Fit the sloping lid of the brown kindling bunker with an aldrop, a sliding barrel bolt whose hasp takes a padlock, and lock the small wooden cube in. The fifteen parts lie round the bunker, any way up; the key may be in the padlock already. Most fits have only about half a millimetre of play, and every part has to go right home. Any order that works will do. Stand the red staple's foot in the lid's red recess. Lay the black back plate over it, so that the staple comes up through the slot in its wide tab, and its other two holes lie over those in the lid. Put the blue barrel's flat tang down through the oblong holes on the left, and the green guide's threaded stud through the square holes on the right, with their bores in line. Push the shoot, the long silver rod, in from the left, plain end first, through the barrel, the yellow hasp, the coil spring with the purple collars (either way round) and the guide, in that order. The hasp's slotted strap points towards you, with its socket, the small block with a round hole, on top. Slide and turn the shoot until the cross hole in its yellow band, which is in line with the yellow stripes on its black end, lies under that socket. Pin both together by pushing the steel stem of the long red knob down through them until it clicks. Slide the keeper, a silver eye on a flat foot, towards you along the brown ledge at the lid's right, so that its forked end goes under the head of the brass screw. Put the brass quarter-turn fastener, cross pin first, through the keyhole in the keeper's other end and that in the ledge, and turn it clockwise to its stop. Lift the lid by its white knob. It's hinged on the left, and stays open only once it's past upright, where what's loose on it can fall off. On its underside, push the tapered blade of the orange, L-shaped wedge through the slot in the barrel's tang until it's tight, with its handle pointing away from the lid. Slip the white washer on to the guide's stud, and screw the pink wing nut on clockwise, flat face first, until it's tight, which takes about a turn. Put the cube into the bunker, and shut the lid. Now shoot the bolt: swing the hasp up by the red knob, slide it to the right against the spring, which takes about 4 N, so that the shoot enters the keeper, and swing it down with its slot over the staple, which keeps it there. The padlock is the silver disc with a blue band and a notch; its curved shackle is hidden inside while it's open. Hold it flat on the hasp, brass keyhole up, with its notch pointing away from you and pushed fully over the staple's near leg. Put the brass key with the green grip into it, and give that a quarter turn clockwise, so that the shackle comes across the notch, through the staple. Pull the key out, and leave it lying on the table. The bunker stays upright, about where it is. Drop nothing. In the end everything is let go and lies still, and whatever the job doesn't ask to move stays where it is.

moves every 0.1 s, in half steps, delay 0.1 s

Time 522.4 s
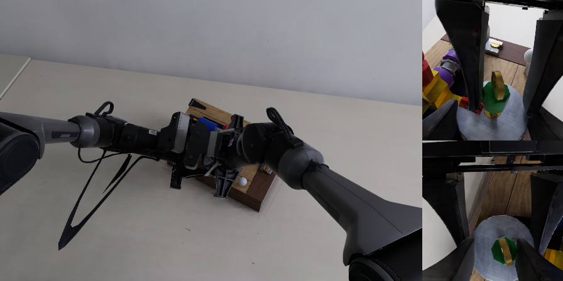C553 R501643342466586537515466593034 L503647344593537496485528405060

R506494507493462487500
R505494505494472491500
R506494507496480493500
R506494507497490497500
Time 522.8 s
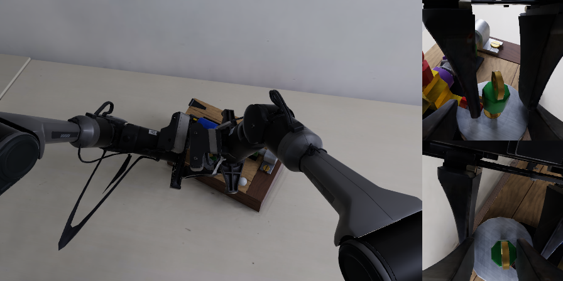C553 R501643342465590528495468595034 L503647344593537496485528405060

R506494507
R508494507
R508494507
R508494509
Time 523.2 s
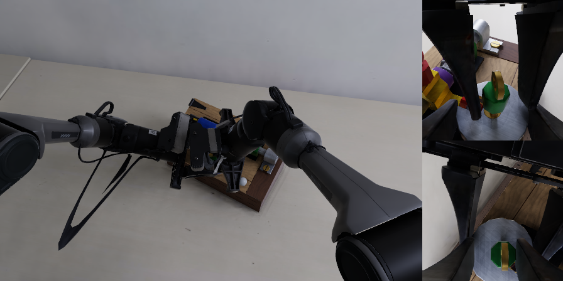C553 R501643342466590527493469595034 L503647344593537496485529405060

R506494509
R503496505
hold
hold
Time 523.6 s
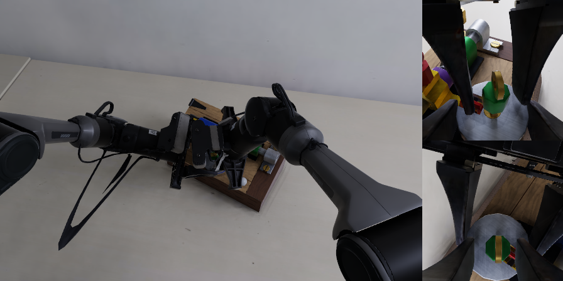C553 R502643343466590527493469595034 L503647344593537496485529405060

hold
R496498499500498500500
R494496499498496498500
R494498499
R496500499
R497502497500498498466
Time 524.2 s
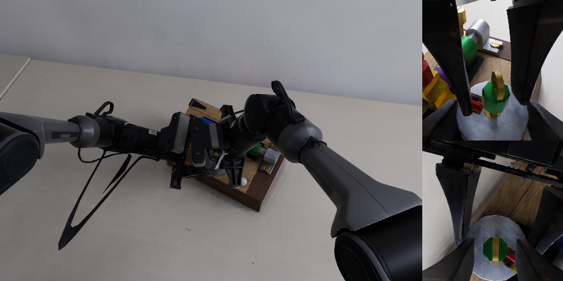C553 R501642343465590525492470595034 L503647344593537496485529405060

R498502498500498498466
R498500498500498498481
R497500497500498498484
R498500498502500500484
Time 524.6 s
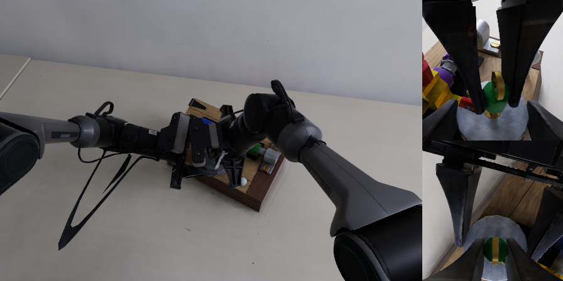C553 R501642343466590525492471595017 L503647344593537496485529405060

R500500498502500500484
hold
hold
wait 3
R500502500500508502490
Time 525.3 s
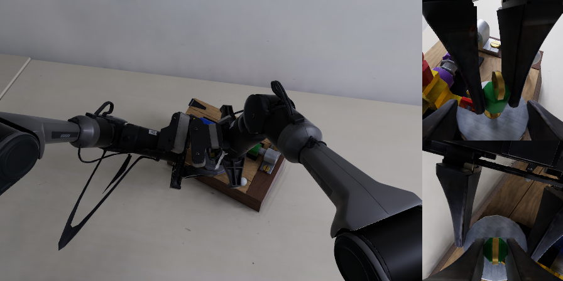C553 R501642343466590526492470595017 L503647344593537496485529405060

R500504500501516506490
R500504500504532511490
R500504500507542515490
R500504500508550517490
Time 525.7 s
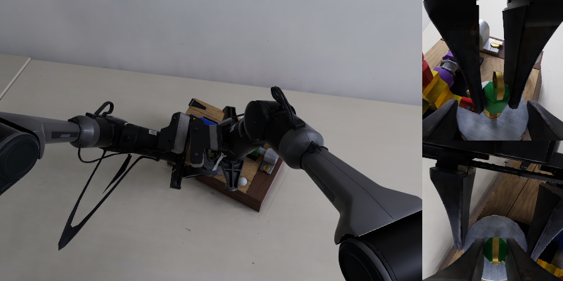C553 R501642343466588533506467594017 L503647344593537497485529405060

R500504502508552519490
R500504500506552519490
R500504500506552519490
R500504500506548519490
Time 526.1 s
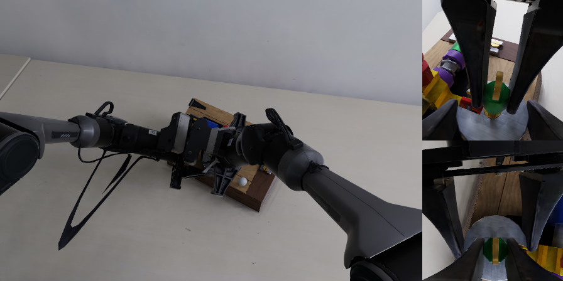C553 R501642343469582547536464586017 L503647344593537497485529406060

R500504500506546517490
R500504500505540515490
R500504500503534514490
R500504500503528512490
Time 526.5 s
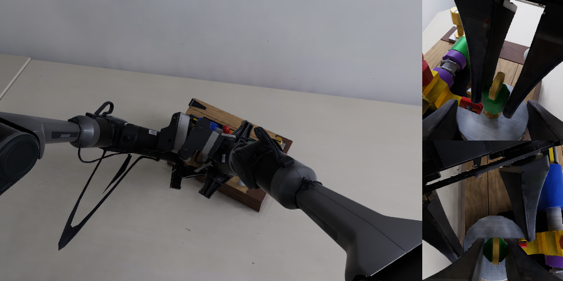C553 R501642343475578557556463574017 L503647344593537497484530406060

R502504498500522510490
R502504498500520510490
R502504500498518509490 L500500500494496501490
R502504498498516509490 L500500500494496501490
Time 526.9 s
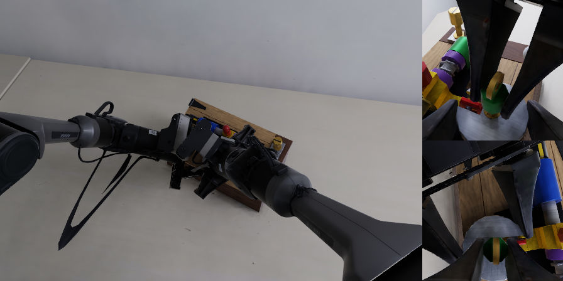C553 R501642343478576561563463569017 L503647344593537497484532407060

R502504498497512507490 L500500500494496499490
R502504498497510507490 L500500498494498499490
R502504498495508507490
R502504498495508507490
